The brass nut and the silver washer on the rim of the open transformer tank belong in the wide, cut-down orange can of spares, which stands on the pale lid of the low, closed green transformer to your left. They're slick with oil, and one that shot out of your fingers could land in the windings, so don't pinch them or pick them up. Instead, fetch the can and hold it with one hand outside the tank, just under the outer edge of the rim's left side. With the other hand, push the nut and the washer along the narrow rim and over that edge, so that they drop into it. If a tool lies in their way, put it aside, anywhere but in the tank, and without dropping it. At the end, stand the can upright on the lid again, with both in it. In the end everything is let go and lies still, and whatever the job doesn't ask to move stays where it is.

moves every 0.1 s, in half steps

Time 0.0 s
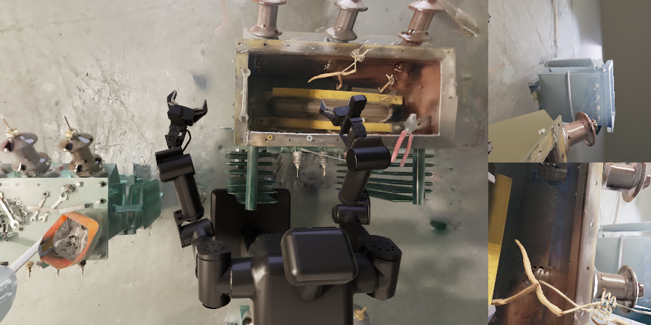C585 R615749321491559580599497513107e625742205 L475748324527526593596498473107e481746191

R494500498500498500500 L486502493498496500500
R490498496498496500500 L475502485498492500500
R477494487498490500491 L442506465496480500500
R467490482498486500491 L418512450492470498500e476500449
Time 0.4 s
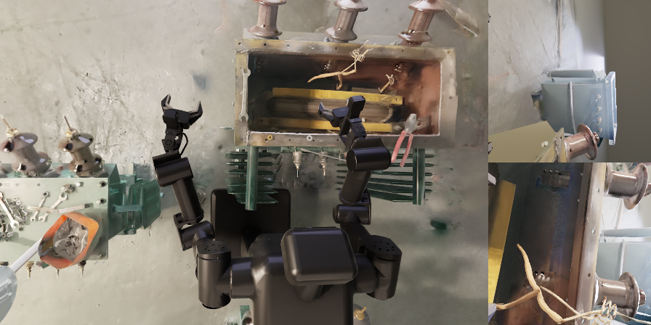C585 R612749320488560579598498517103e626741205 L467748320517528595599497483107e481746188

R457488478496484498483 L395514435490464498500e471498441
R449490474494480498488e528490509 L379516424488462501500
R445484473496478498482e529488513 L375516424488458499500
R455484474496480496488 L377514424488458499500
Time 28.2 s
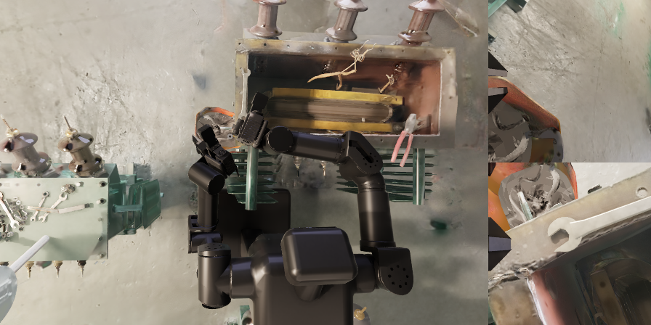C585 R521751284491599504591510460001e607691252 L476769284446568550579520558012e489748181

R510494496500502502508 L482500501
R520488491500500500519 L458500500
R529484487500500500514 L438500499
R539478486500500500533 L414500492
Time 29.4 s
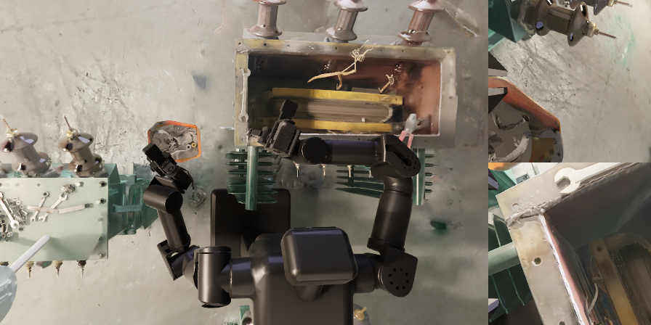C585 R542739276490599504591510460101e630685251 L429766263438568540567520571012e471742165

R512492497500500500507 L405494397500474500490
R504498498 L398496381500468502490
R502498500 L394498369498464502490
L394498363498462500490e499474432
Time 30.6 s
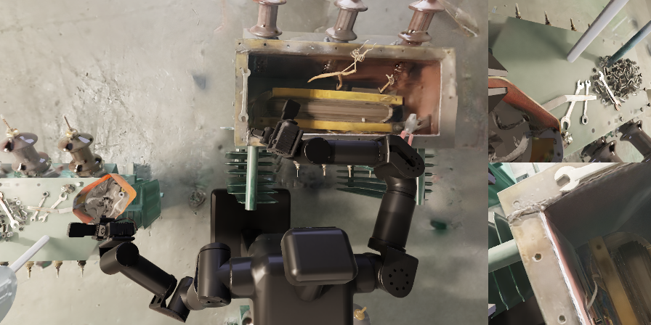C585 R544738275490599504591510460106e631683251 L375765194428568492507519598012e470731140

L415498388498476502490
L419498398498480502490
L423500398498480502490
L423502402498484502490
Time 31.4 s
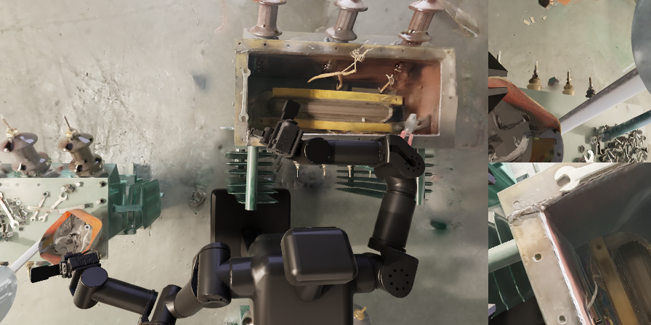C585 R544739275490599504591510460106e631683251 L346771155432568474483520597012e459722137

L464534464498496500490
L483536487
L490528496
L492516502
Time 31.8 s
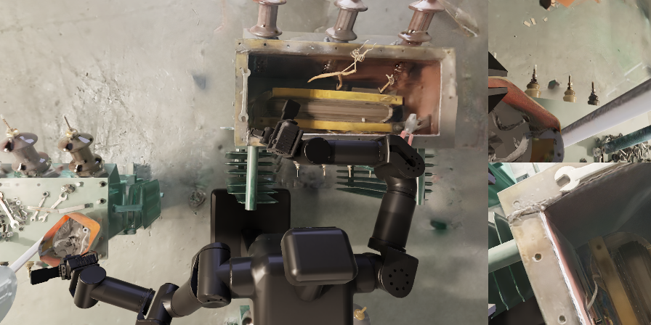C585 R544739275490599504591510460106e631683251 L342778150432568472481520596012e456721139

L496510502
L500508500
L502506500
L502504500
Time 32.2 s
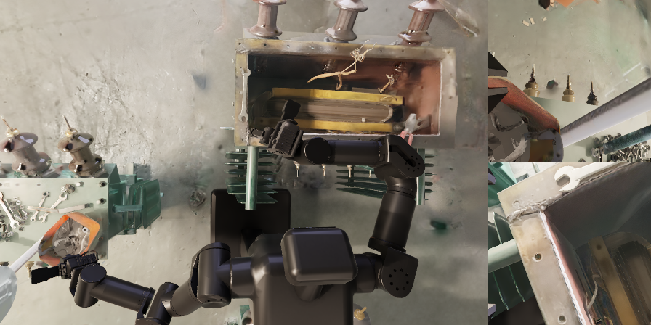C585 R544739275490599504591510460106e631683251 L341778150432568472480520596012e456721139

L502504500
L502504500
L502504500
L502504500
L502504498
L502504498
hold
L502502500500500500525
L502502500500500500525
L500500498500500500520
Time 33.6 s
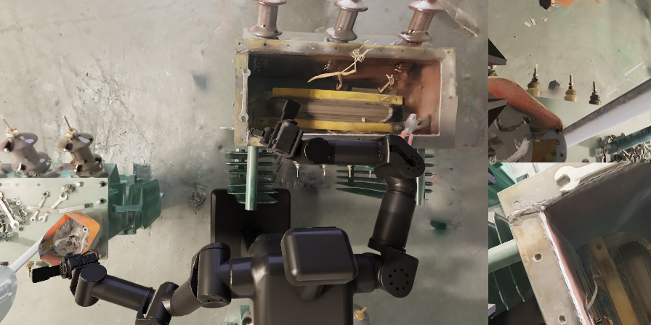C585 R544739275490599504591510460106e631683251 L342779150432568472481521596036e455721140

hold
L498490500
L500482502
L502462502
L502448500
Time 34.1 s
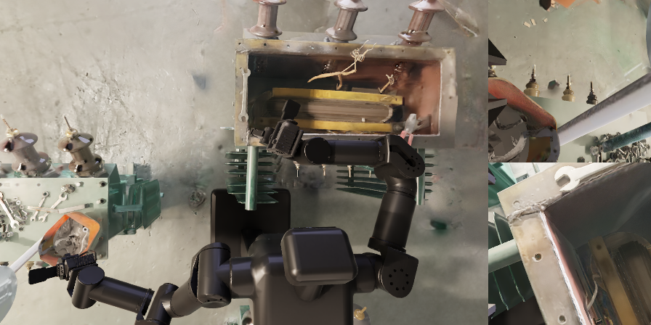C585 R544739275490599504591510460106e631683251 L342774151433568472481520596036e456720138

L508438496
L518434497
L536438494500500502525
L552444492500500502525
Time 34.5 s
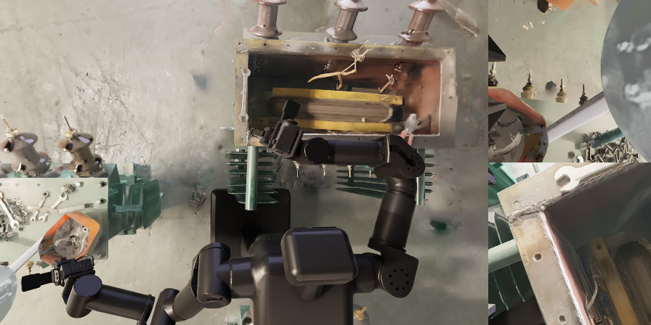C585 R544739275490599504591510460106e631683251 L345762151432568472481520596044e458719135

L555458491500500500531
L548462492500500500519
L534474494500500500515
L520484493500500500507
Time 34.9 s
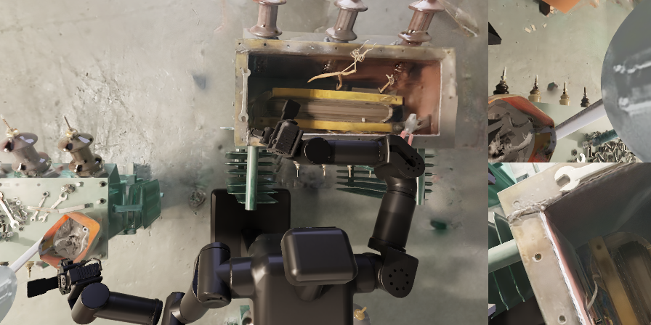C585 R544739275490599504591510460106e631683251 L355754151432568473481520596076e464720131

L510494494
L504498496
L502502496
L502502496
L502502496
L502502496
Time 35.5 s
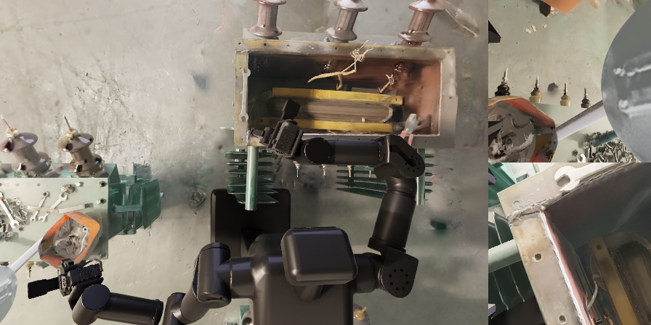C585 R544739275490599504591510460106e631683251 L356754150432568473481520596079e465720131

hold
hold
hold
hold
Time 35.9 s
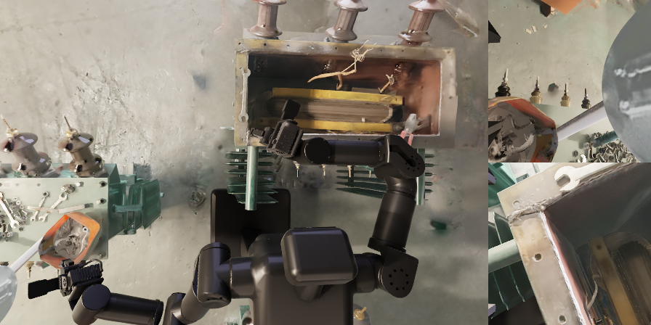C585 R544739275490599504591510460106e631683251 L356754150432568472481520596079e465720131

hold
hold
hold
hold
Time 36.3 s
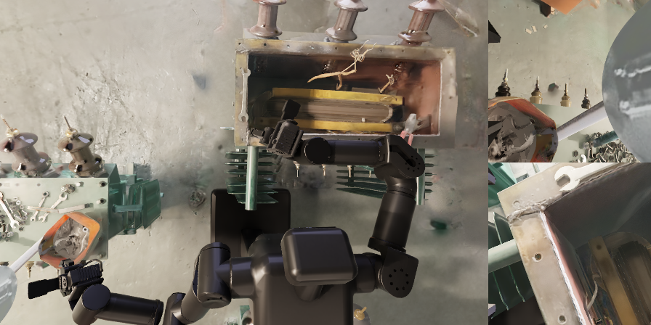C585 R544739275490599504591510460106e631683251 L356754150432568472481520596079e465720131

hold
hold
hold
hold
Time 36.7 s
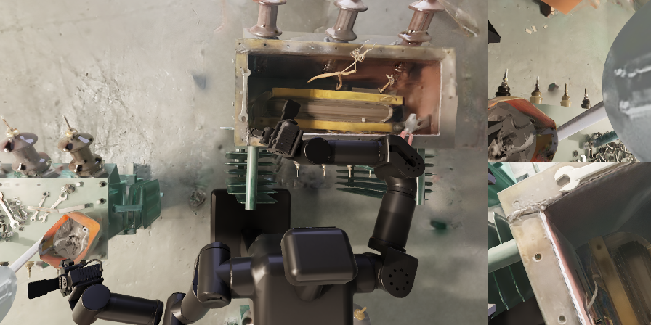C585 R544739275490599504591510460106e631683251 L356754150432568472481520596079e465720131

done
